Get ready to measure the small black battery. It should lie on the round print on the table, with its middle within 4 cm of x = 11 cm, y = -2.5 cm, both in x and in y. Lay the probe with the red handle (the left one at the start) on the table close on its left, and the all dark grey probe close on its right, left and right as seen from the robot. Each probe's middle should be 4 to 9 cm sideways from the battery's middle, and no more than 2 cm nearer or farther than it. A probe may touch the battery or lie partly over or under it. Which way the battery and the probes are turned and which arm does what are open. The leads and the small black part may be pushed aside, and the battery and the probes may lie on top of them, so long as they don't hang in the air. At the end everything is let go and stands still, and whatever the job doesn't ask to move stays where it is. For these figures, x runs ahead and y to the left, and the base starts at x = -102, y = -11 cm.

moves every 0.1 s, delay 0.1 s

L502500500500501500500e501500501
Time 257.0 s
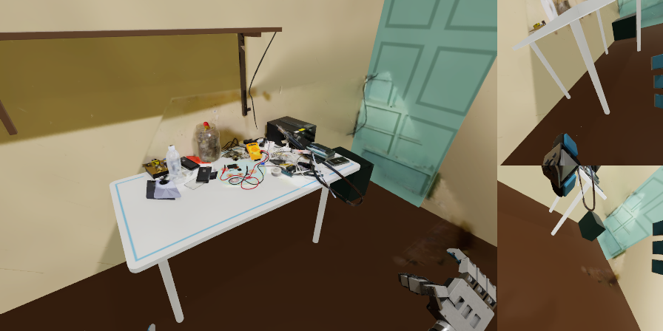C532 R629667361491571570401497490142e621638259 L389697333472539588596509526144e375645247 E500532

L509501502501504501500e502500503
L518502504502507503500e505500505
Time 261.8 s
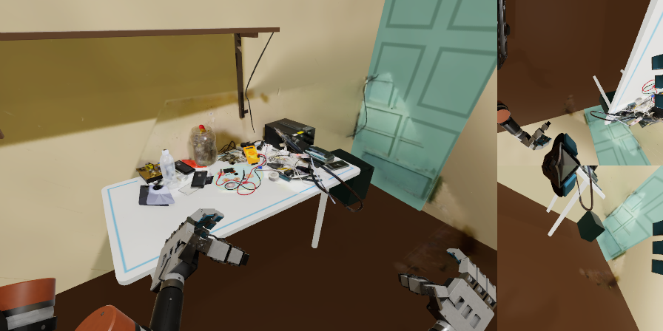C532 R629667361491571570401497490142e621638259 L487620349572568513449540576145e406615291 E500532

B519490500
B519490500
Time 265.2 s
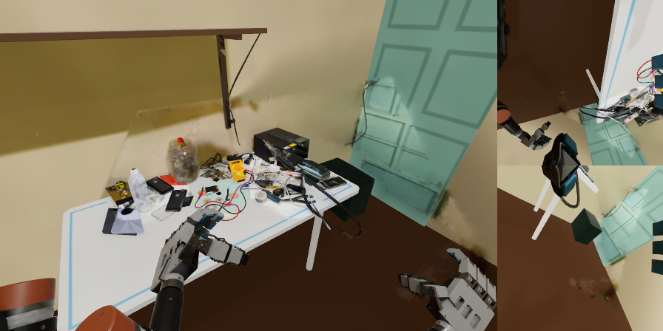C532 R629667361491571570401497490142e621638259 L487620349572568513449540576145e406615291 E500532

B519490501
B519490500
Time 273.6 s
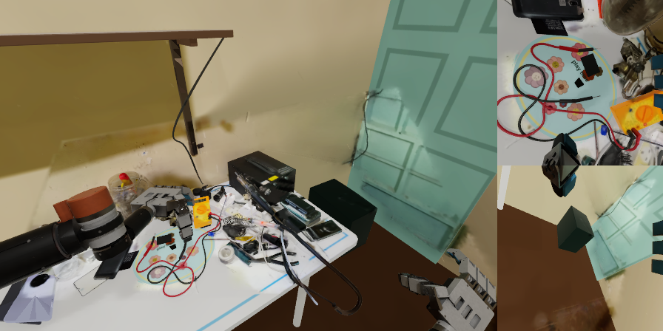C532 R629667361491571570401497490142e621638259 L444641390502599486456513589144e371587308 E500532

L505502489500502499460
L504502491500501499460e497516494
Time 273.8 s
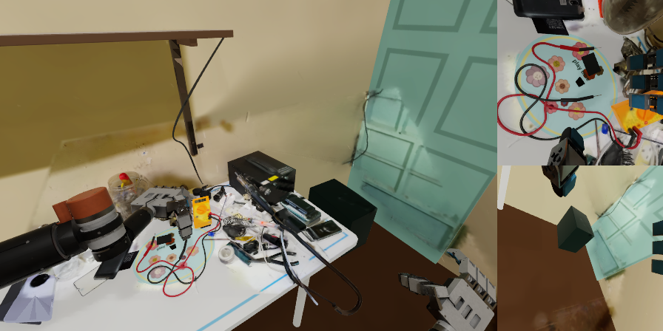C532 R629667361491571570401497490142e621638259 L445641388502599486457514589097e371588308 E500532

L503504492500501500460e498521493
L504507489500501499490
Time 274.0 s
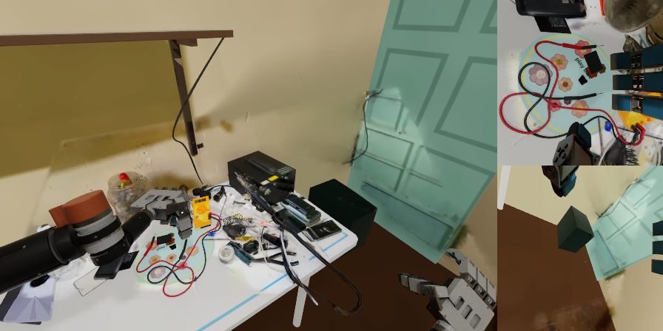C532 R629667361491571570401497490142e621638259 L446641386502599486458513590050e370591307 E500532

L503505492500501499485
L503507492500501499491
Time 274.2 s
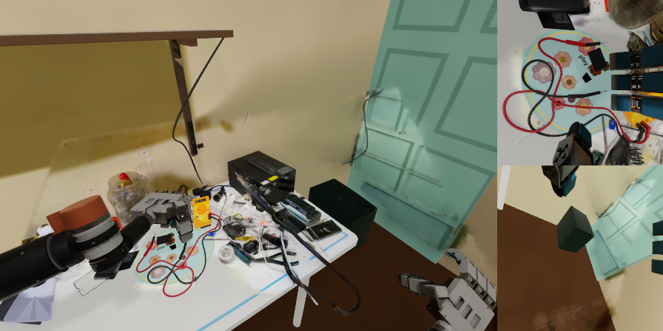C532 R629667361491571570401497490142e621638259 L446642384503599486459514590038e370594306 E500532

L504509491500501499505e500516493
L503508493e500516493
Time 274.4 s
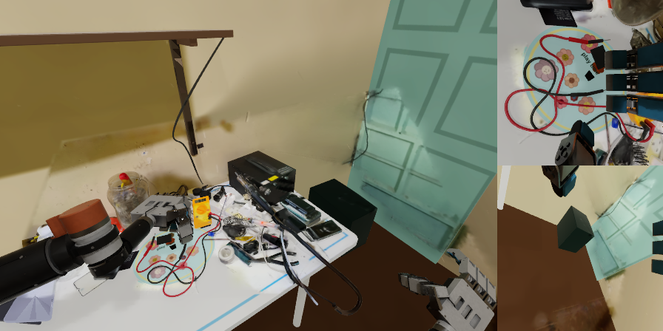C532 R629667361491571570401497490142e621638259 L447644382503599487460514591033e370595305 E500532

L502509494
L502511493500501500500
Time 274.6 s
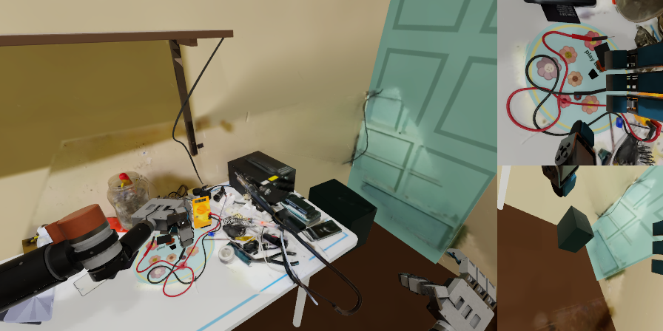C532 R629667361491571570401497490142e621638259 L448645381504599486460514591033e370599304 E500532

L503510493
L502511495
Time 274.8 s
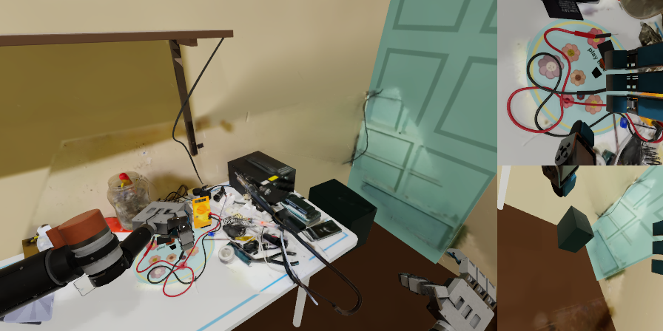C532 R629667361491571570401497490142e621638259 L448647380503599486461514591033e370600303 E500532

L502513495
L502512495500501500500
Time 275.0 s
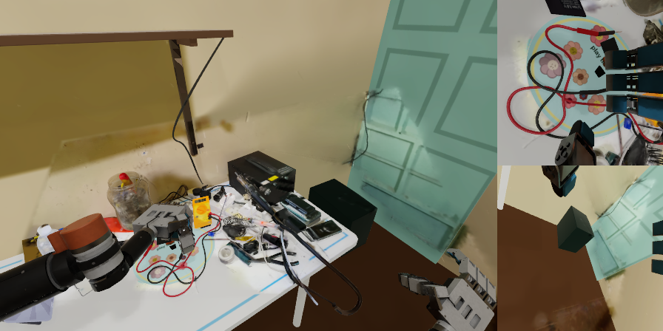C532 R629667361491571570401497490142e621638259 L448650379503599486461514591033e370601302 E500532

L502512496
L501514497
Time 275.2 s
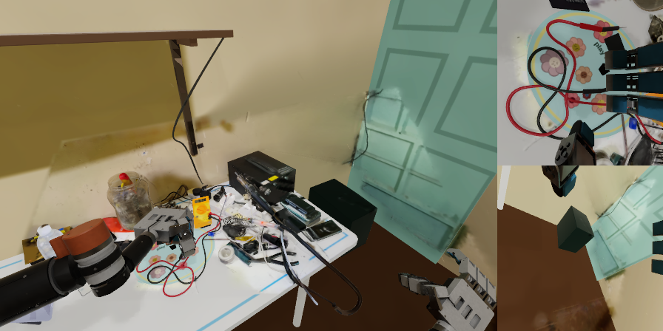C532 R629667361491571570401497490142e621638259 L449652378503599487462514591033e370603302 E500532

L501515497
L500509498
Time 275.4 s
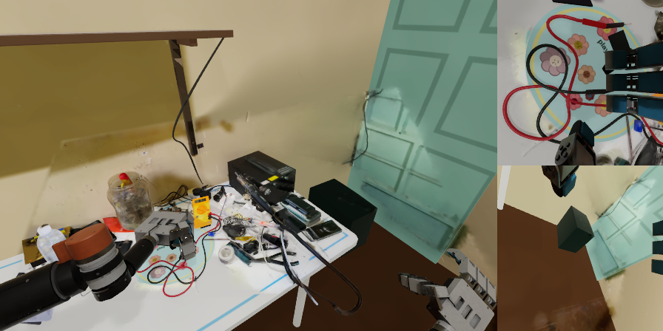C532 R629667361491571570401497490142e621638259 L449655377503599487462514591033e371605301 E500532

L500506499
L500506500
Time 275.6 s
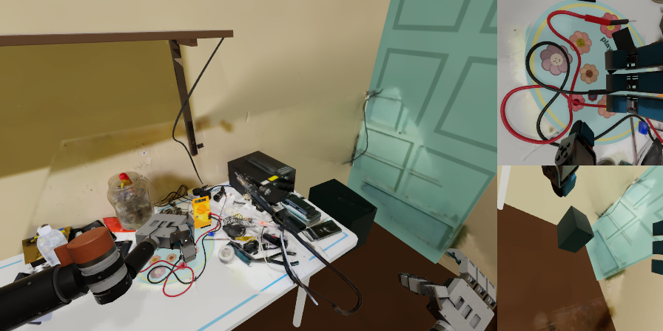C532 R629667361491571570401497490142e621638259 L449657377503599486462514591033e371606300 E500532

L500506500
L500504500
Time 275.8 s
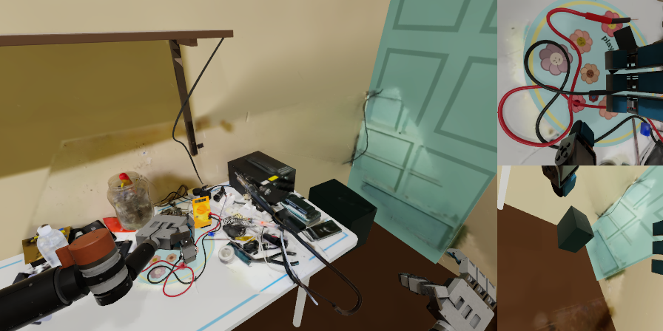C532 R629667361491571570401497490142e621638259 L449658377503599486462514591033e371606300 E500532

L500503500
L500503500
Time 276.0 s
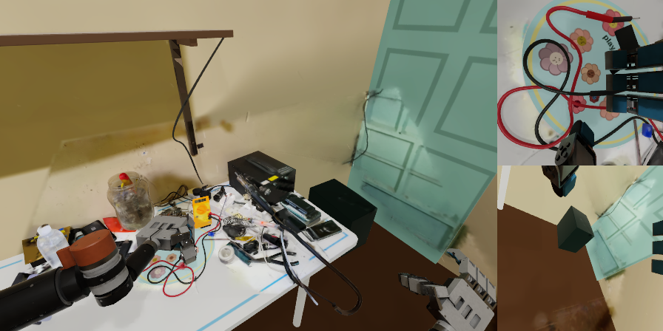C532 R629667361491571570401497490142e621638259 L449659377503599487462514591033e371606300 E500532

L501502498
L501502496
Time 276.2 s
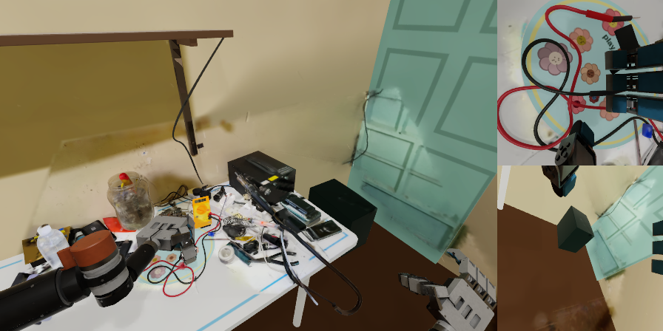C532 R629667361491571570401497490142e621638259 L449659377503599487462513591033e371607300 E500532

L500501494
L500501492
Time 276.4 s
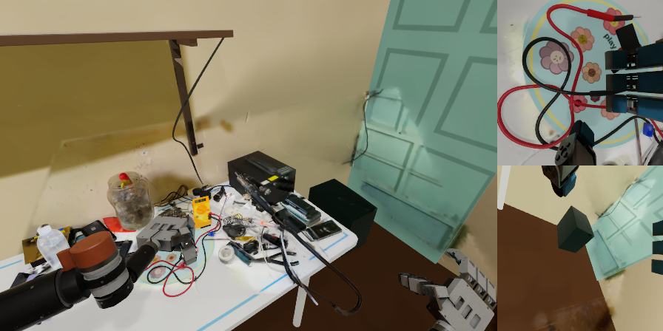C532 R629667361491571570401497490142e621638259 L449659376503599487462513591033e371607299 E500532

L500501492
L500501492
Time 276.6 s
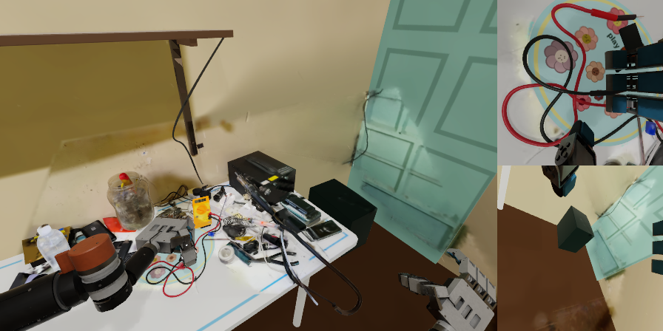C532 R629667361491571570401497490142e621638259 L449659375504599487462514591033e371607299 E500532

L500501493
L500502495
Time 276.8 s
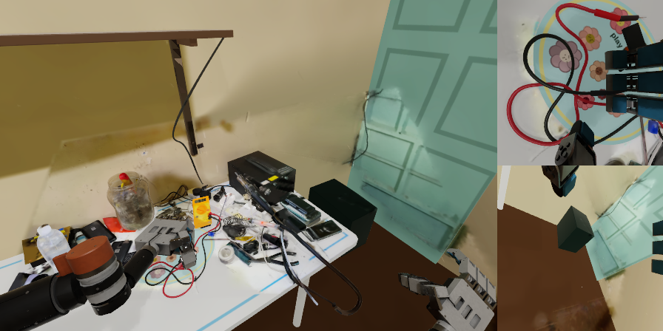C532 R629667361491571570401497490142e621638259 L450659373504599487462514591033e370608299 E500532

L500498498
L500495499
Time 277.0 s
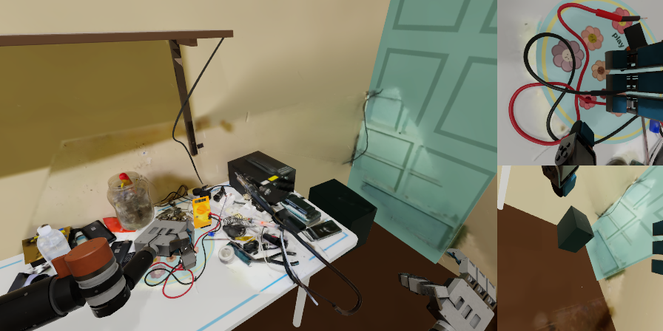C532 R629667361491571570401497490142e621638259 L450659373504599487462514591033e370608299 E500532

L497492502
L495489505499499500500
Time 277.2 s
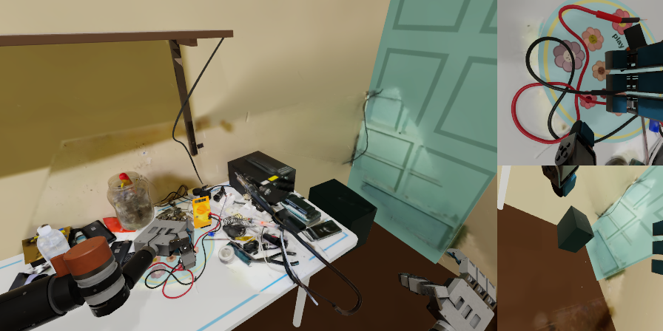C532 R629667361491571570401497490142e621638259 L449658372503599486462514591033e370607299 E500532

L494488507499498500500
L496491505
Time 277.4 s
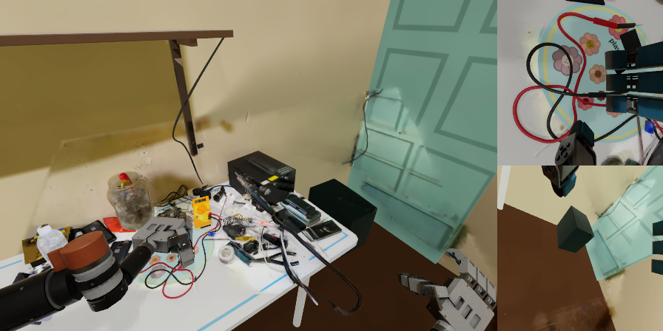C532 R629667361491571570401497490142e621638259 L448656373503599485461515591033e369605300 E500532

L496492505500498501540
L494491506500497501540
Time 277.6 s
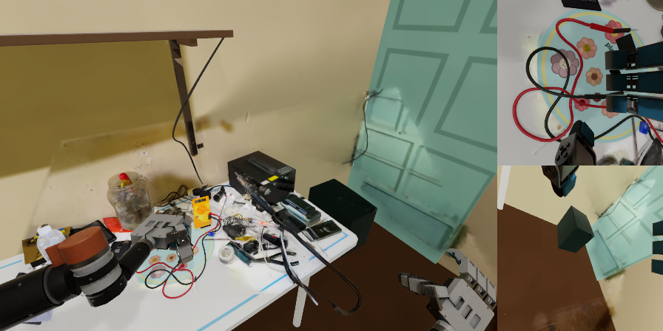C532 R629667361491571570401497490142e621638259 L447654375503599485460515590043e369604301 E500532

L494489507500498500523
L494489507500498501507
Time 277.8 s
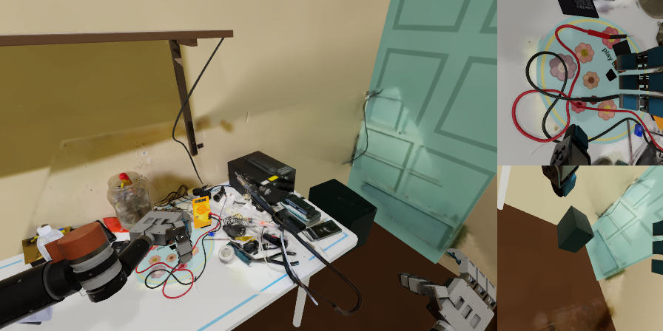C532 R629667361491571570401497490142e621638259 L446652376503599485458515590072e369603301 E500532

L495491506
L496492506500498500500
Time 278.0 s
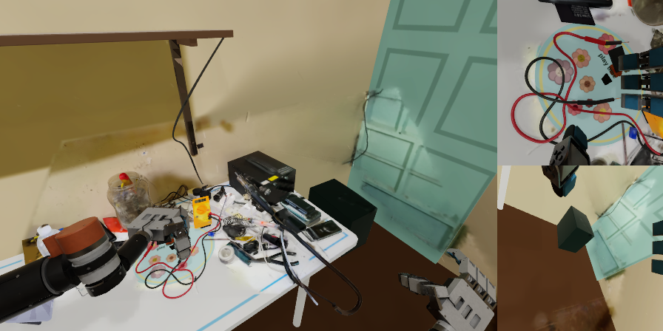C532 R629667361491571570401497490142e621638259 L445650377502599485457514589076e369602302 E500532

L494491507500497500500
L494490507500498501500
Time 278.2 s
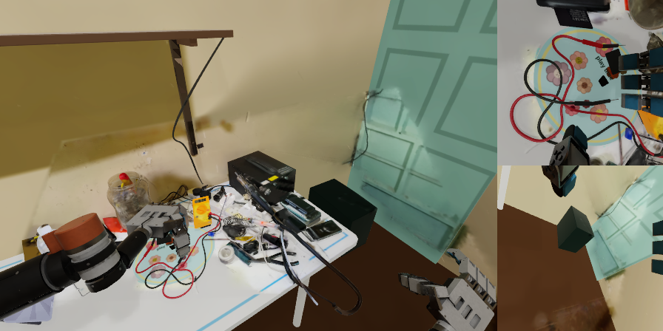C532 R629667361491571570401497490142e621638259 L444648379503599485455514588076e369600303 E500532

L494489508500498501500
L494491507
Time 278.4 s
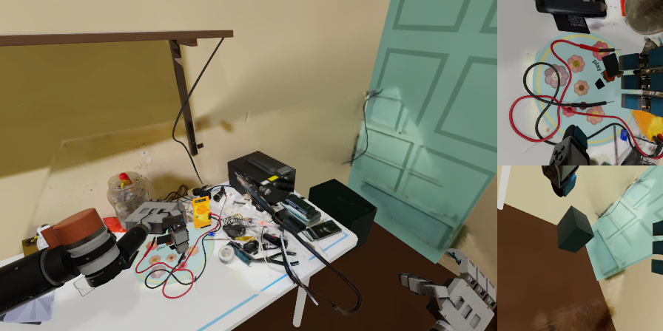C532 R629667361491571570401497490142e621638259 L442646380502599485454514588076e369599303 E500532

L497495503e501503499
Le502505498
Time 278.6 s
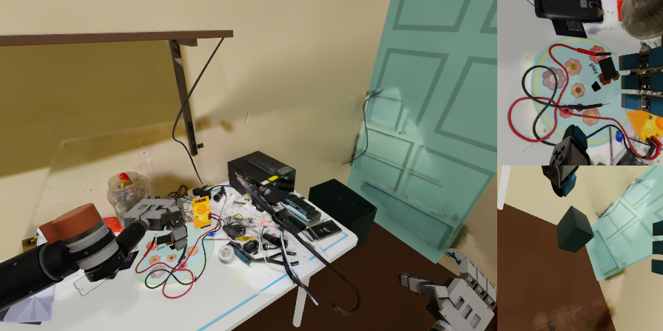C532 R629667361491571570401497490142e621638259 L441644381502599485453514587076e369598304 E500532

hold
hold
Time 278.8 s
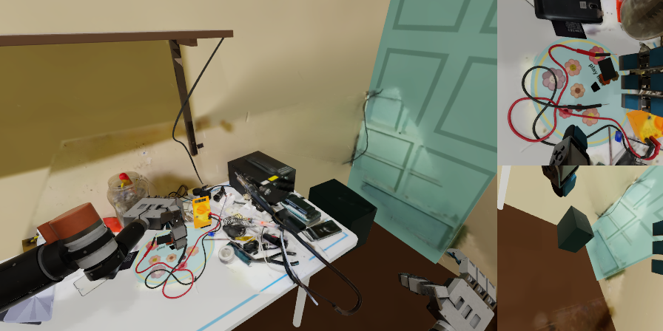C532 R629667361491571570401497490142e621638259 L441644381502599485453514587076e369599303 E500532

hold
L495501504499499501500
L491502508
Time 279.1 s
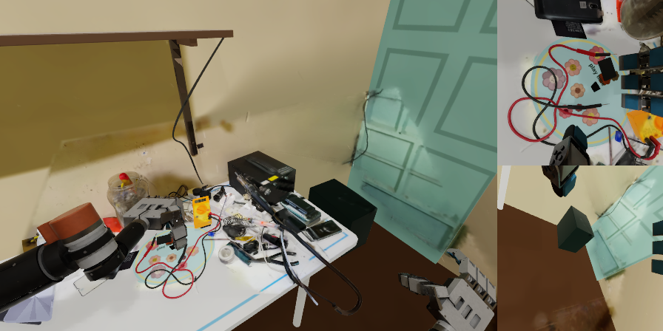C532 R629667361491571570401497490142e621638259 L441644382502599485453514587076e369599303 E500532

L490502510
L492502508500500501500
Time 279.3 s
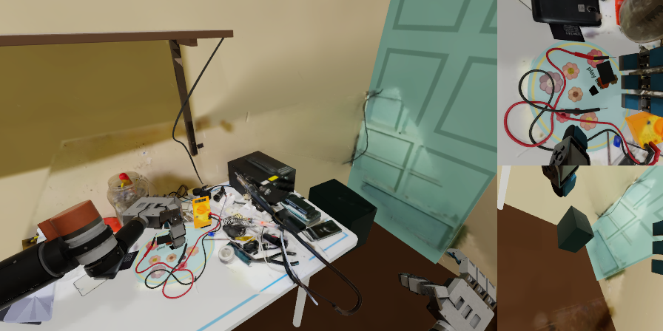C532 R629667361491571570401497490142e621638259 L439645383501599484452514587076e368599303 E500532

L492503507
L491505508e499506497
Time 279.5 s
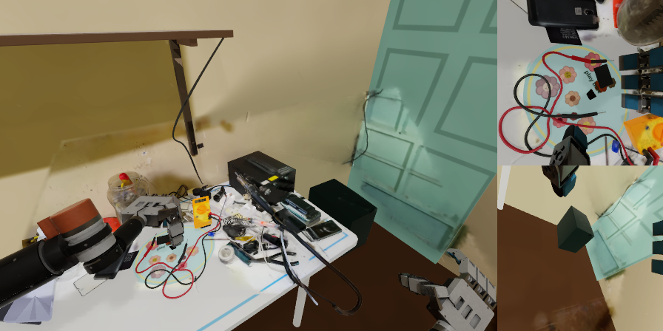C532 R629667361491571570401497490142e621638259 L437645385501599485452514587076e367599303 E500532

L490506508500500501500e499507496
L494505505
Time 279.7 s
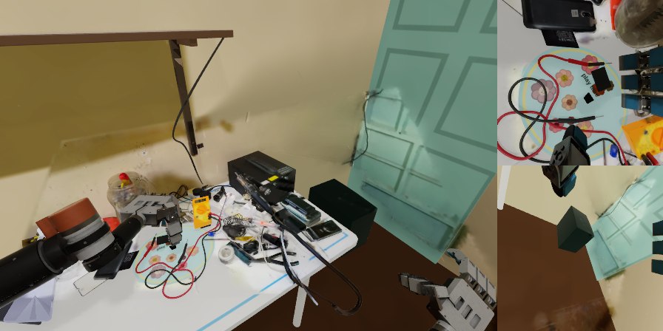C532 R629667361491571570401497490142e621638259 L435646387500599485452514587076e367599303 E500532

L495506505
L494509506500500501500
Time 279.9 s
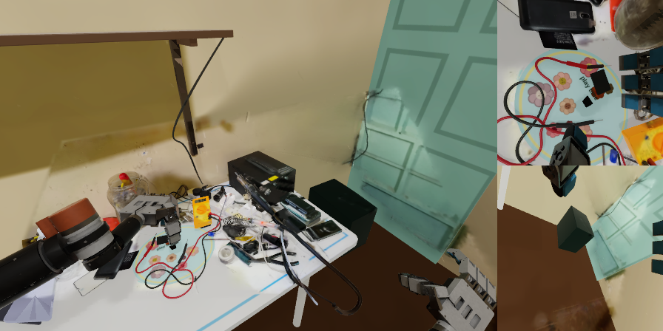C532 R629667361491571570401497490142e621638259 L434647388500599485452513587076e367600302 E500532

L493510506
L494511504
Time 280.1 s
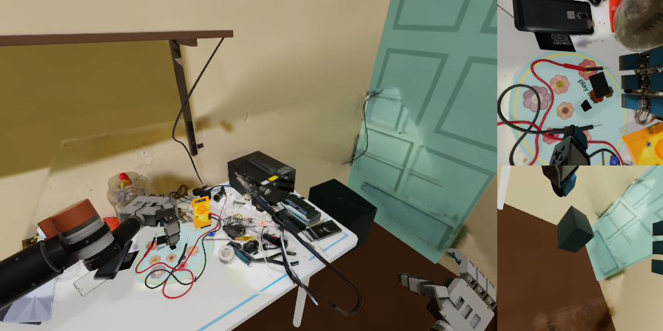C532 R629667361491571570401497490142e621638259 L433649389499599485452513587076e366601302 E500532

L495513503
L496513503500499501500
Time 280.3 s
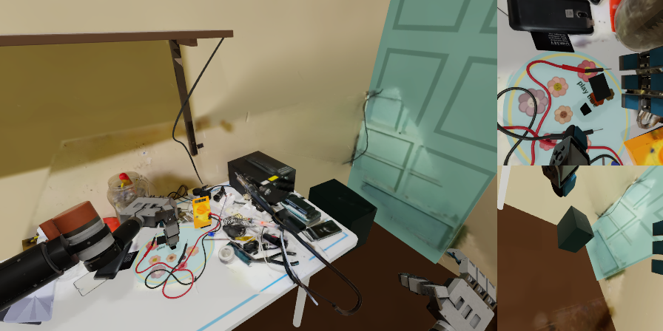C532 R629667361491571570401497490142e621638259 L431652390499599485452513587076e367601302 E500532

L498511502
L501509500
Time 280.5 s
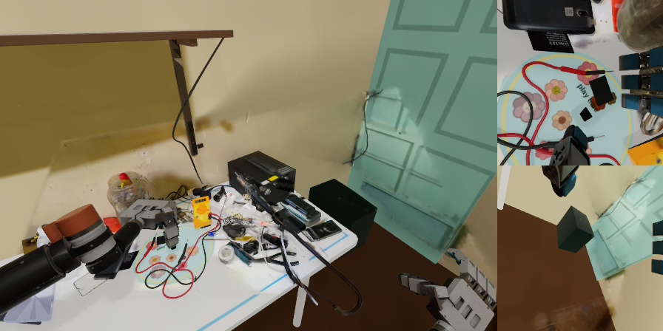C532 R629667361491571570401497490142e621638259 L430654391498599485451512586076e367603301 E500532

L500507500
L500505500
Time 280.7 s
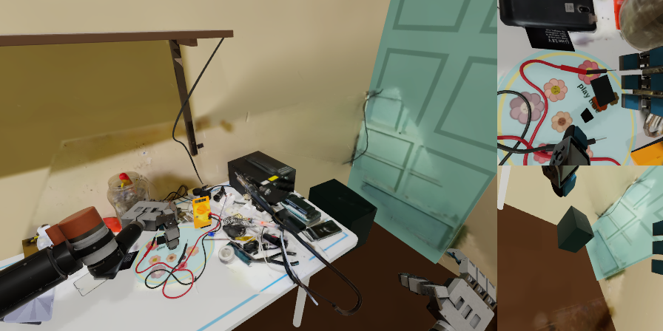C532 R629667361491571570401497490142e621638259 L431656391498599485451512586076e368603301 E500532

L500503500
L500502499
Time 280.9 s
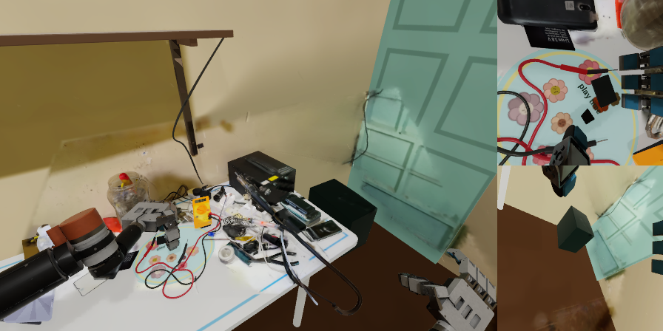C532 R629667361491571570401497490142e621638259 L430657391498599485451512586076e368604301 E500532

L501501497
L503501495
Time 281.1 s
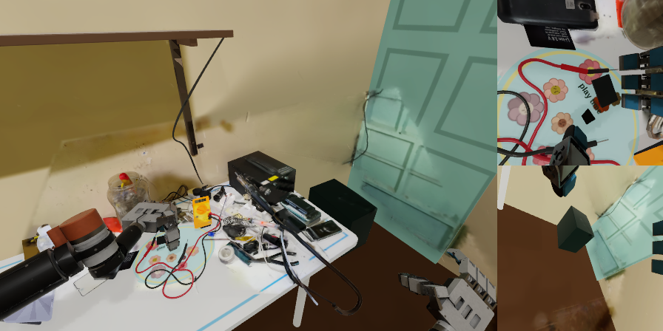C532 R629667361491571570401497490142e621638259 L431657391498599485451512586076e368604301 E500532

L504501491
L505500488
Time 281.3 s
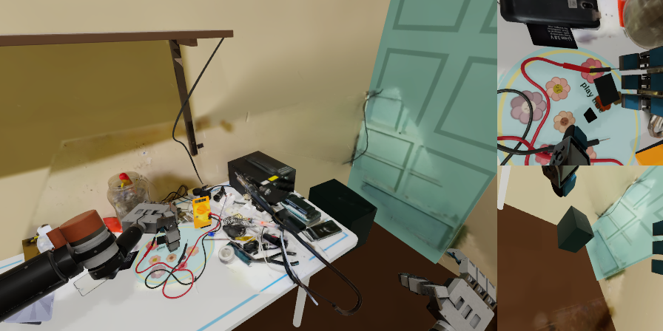C532 R629667361491571570401497490142e621638259 L431657389498599485451512586076e368605300 E500532

L505500487
L505500487
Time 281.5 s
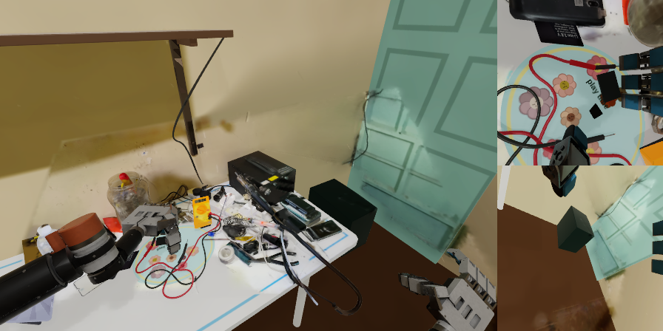C532 R629667361491571570401497490142e621638259 L433657387498599485451512586076e368605300 E500532

L505501487
L505501487
